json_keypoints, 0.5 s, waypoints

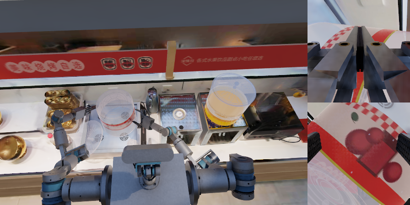R 613 102 320, 66 61 -44, -69 26 -68, 92. L 706 409 331, 65 -55 -52, 37 -37 85, 0. Camera -159 -5 1613, 56 -3 -82, -6 -100 0
{"right": {"points": [533.3, 29.4, 373.3, 651.2, 87.6, 358.1, 574.3, 116.8, 282.8]}, "left": {"points": [627.3, 475.0, 394.0, 709.2, 405.4, 339.9, 701.8, 412.7, 322.8]}}

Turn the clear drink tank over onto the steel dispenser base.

{"right": {"points": [532.3, 32.3, 372.7, 651.3, 89.2, 358.2, 572.9, 121.1, 282.8]}, "left": {"points": [632.7, 471.4, 391.4, 714.7, 401.6, 337.4, 707.2, 408.9, 320.3]}}
